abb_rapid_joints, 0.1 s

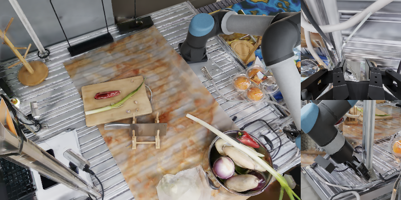R joints -161 -36 62 -79 -83 -4, 545 359 27, -60 -7 -80, 29 -95 -14, 39. Camera 787 -430 1036, -45 11 -89, 17 98 4
MoveAbsJ [-161.3,-36.0,61.8,-79.1,-82.7,-3.6], vmax, fine, tool0;
g_MoveTo 39.3;

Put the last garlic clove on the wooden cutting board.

MoveAbsJ [-162.1,-36.2,62.4,-79.4,-83.3,-4.2], vmax, fine, tool0;
g_MoveTo 39.4;
